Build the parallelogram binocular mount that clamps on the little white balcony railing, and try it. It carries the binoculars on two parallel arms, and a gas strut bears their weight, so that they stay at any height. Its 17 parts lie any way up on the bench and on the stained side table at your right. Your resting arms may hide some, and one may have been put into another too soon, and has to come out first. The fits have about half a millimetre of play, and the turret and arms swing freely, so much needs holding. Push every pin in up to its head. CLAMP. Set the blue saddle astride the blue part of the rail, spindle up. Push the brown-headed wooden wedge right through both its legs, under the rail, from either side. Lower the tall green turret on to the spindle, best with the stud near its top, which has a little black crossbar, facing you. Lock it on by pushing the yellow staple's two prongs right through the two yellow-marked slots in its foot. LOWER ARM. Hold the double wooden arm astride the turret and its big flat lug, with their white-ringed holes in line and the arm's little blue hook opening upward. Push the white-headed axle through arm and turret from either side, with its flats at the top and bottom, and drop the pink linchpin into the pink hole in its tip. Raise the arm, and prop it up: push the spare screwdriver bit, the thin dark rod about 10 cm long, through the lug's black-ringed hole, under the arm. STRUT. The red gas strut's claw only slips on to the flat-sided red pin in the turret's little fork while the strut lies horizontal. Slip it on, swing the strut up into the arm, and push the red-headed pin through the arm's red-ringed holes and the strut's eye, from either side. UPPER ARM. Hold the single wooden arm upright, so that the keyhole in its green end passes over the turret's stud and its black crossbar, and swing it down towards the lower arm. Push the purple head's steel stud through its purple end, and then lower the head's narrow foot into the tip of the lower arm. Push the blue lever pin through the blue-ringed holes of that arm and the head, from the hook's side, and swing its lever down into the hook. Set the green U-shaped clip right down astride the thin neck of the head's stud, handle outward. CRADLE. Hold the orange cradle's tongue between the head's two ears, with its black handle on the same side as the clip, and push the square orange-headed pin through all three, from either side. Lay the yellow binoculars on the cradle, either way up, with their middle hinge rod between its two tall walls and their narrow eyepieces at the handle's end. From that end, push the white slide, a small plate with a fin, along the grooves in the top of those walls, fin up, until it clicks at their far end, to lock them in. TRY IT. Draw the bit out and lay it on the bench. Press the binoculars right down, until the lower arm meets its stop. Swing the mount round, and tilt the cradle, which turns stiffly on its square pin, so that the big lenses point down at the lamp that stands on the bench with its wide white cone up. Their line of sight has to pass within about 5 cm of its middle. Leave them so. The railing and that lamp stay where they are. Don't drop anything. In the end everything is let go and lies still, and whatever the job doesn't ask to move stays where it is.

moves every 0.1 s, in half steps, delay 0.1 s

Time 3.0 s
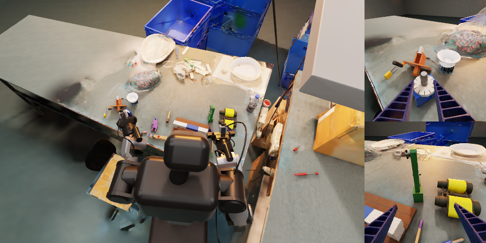C561 R560781397493530595600498507104e572769266 L406780419461526588591500541037e428775294

L491524519e453488517
L491516523
L491512521
L493510516
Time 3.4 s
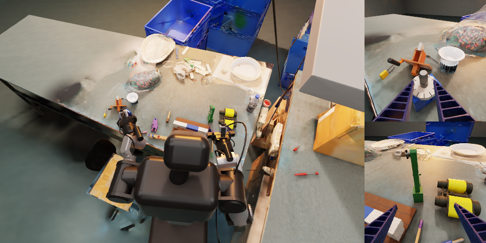C561 R560781397493530595600498507104e572769266 L405785423460526588591500541037e422774297

L493508514e477492514
L495504510e473490512
L495504510
L495506512
